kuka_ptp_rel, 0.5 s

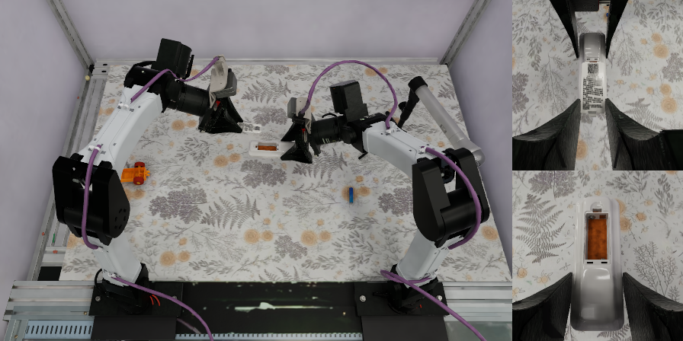R joints 20 101 66 -13 -58 -43, 338 -42 142, 4 92 -39, 100 -5 0, 46. L joints -16 101 93 -52 63 58, 339 66 243, -3 -92 -40, -100 4 -1, 22. Camera -184 21 976, 48 1 -88, 0 -100 -1

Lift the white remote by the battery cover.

R: PTP_REL {A1 0.05, A2 -0.12, A3 -0.22, A4 0.13, A5 0.04, A6 0.07}
R: GRIP(32.4)
L: PTP_REL {A1 -0.01, A2 -0.06, A3 0.13, A4 -0.15, A5 0.00, A6 -0.01}
L: GRIP(12.0)
